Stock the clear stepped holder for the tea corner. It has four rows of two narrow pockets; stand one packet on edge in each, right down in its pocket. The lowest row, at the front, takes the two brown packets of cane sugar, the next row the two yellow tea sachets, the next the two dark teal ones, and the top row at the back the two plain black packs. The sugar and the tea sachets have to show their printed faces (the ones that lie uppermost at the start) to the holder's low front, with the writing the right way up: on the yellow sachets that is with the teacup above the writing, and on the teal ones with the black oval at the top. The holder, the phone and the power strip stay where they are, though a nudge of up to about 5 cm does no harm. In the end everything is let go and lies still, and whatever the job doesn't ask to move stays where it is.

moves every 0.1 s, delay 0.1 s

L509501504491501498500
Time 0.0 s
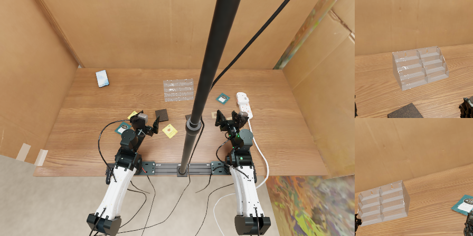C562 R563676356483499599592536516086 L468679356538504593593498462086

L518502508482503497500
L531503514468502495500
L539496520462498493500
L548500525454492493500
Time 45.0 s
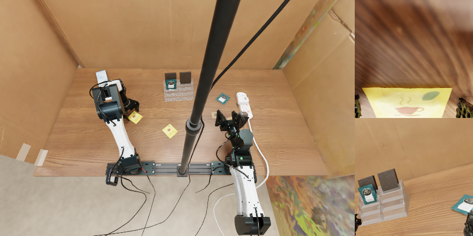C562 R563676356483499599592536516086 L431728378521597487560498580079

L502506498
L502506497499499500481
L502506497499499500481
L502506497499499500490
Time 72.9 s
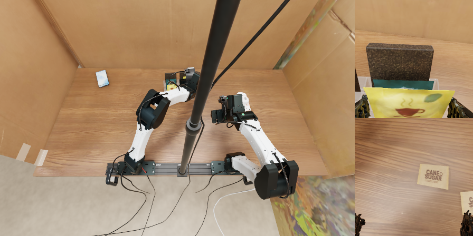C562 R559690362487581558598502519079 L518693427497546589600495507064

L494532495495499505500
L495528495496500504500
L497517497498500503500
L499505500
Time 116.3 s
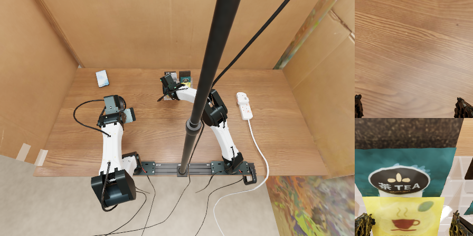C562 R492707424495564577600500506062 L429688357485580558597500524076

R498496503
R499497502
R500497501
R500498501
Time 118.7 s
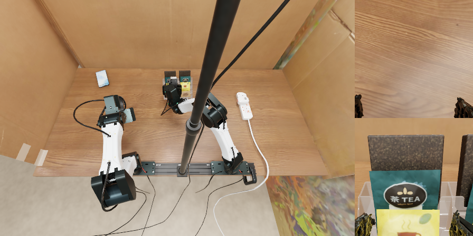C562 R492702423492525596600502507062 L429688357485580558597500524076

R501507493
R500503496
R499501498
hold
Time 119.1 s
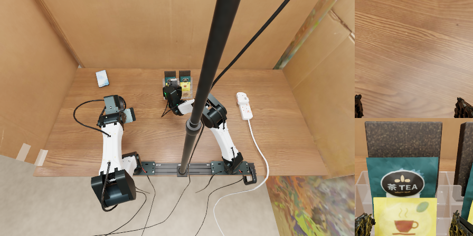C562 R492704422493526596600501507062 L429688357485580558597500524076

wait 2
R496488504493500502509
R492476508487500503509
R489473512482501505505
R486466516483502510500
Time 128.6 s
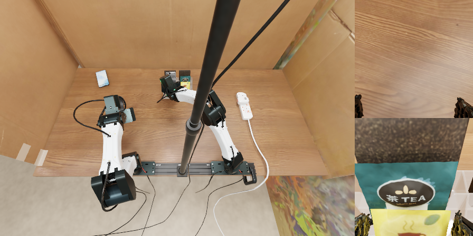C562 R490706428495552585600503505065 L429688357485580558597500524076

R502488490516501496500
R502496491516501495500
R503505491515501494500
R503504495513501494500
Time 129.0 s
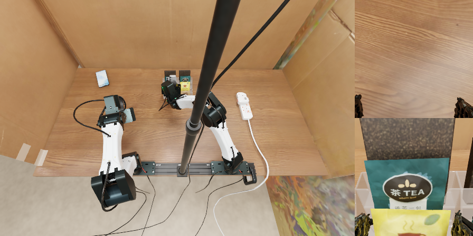C562 R490704425493535593600504505065 L429688357485580558597500524076

R504504498511502493500
R503508501507502493500
R502511501504501494500
R501513500501501494500
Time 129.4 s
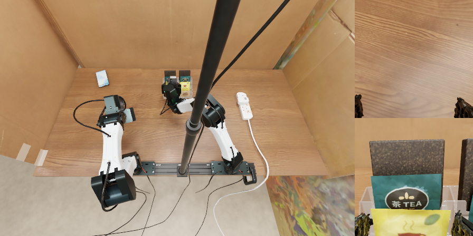C562 R491701426494521598600504505065 L429688357485580558597500524076

R501513500500501495500
R501513500499501495500
R501513500499501496500
R500512499499501496500
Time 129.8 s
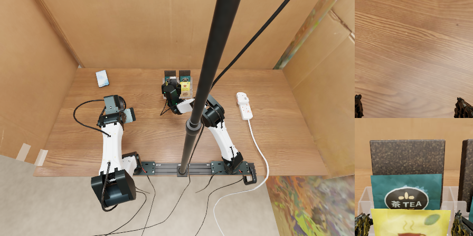C562 R491701426494520598600503505065 L429688357485580558597500524076

R501512500499501496500
R500510500499501497500
R499504500
hold
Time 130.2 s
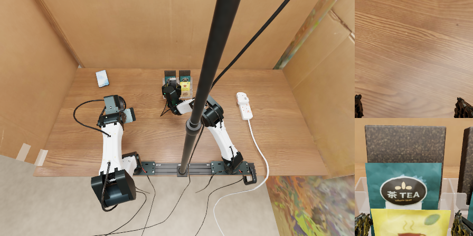C562 R491704426495521598600500505065 L429688357485580558597500524076

hold
R498500500
R498500500
R498500500
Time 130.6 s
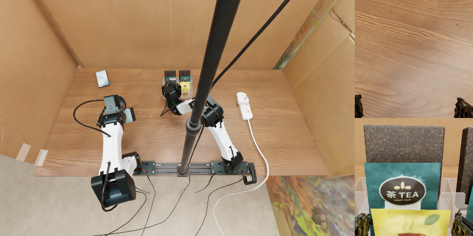C562 R491704425496521598600500504065 L429688357485580558597500524076

R498500500
R498500500
hold
R498499500500499500514
R497498500500498500509
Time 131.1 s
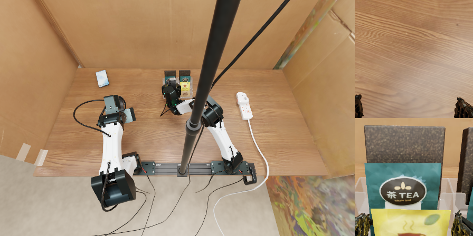C562 R491704426496521598600499504067 L429688357485580558597500524076

R497497500
R498495501
R498482493502499502500
R498470485503499504500
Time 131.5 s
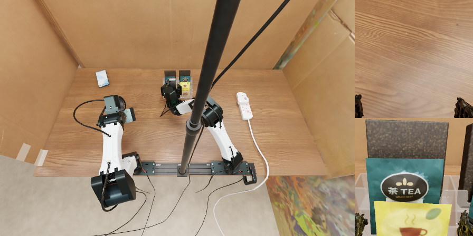C562 R491705425496521598600498505075 L429688357485580558597500524076

R501466467502500503500
R504459454501501503500
R507449442502502503500
R509446436503503504500
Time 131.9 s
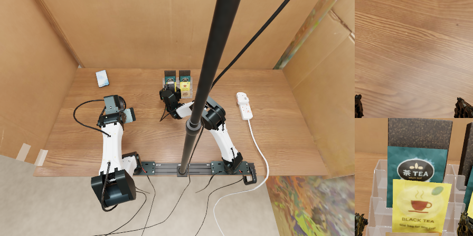C562 R489702414493524597600495508075 L429688357485580558597500524076

R512452446503504505500
R513460459503505506500
R515473479503506506500
R516482491503506505500
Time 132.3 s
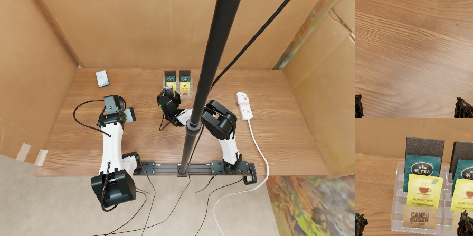C562 R487691397492523597599495510075 L429688357485580558597500524076

R514487497502505504500
R512487498502504504500
R510486498502503505500
R510486498502503505500
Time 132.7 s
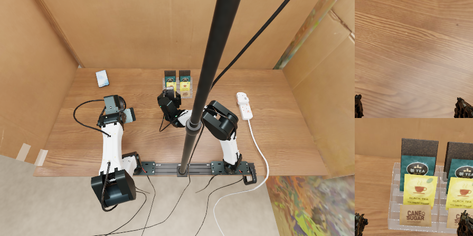C562 R489690396494523597600495507075 L429688357485580558597500524076

R508487499502503504500
R505490500502502503500
R503496500
hold
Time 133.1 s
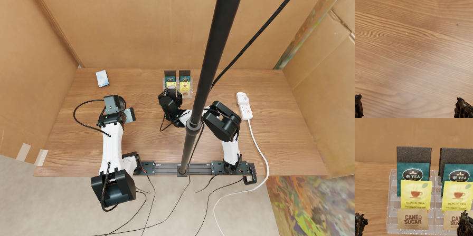C562 R491687395495521598600499505075 L429688357485580558597500524076

hold
hold
hold
hold
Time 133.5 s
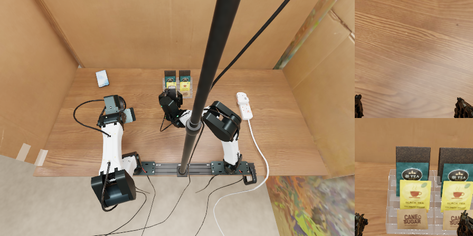C562 R491687395495521598600499505075 L429688357485580558597500524076

hold
hold
hold
hold
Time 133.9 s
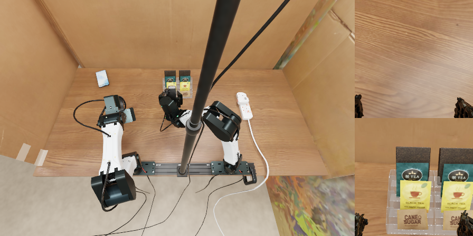C562 R491687395495521598600499505075 L429688357485580558597500524076

hold
hold
hold
hold
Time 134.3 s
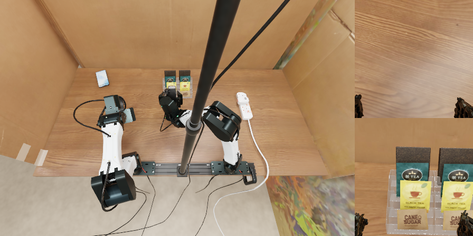C562 R491687395495521598600499505075 L429688357485580558597500524076

hold
hold
hold
hold
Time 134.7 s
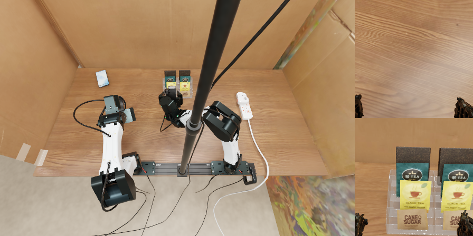C562 R491687395495521598600499505075 L429688357485580558597500524076

done
